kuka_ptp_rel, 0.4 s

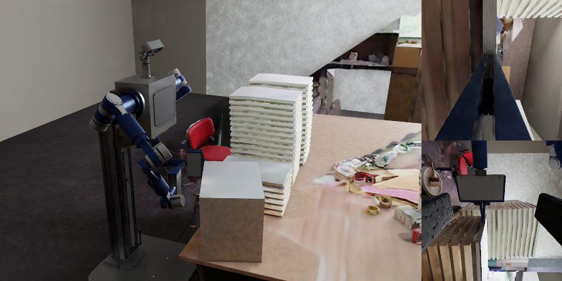R joints -36 71 -40 -70 36 -57 -76, 194 -45 221, -16 99 0, 0 0 100, 86. L joints -37 -112 129 -93 -23 -58 -32, 300 214 182, 97 24 0, 0 0 100, 0. Camera 941 -1680 1054, -32 88 -34, 94 34 0

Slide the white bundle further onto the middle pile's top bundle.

L: PTP_REL {A1 -0.68, A2 0.08, A3 -0.31, A4 -0.46, A5 -0.67, A6 1.27, A7 -0.21}
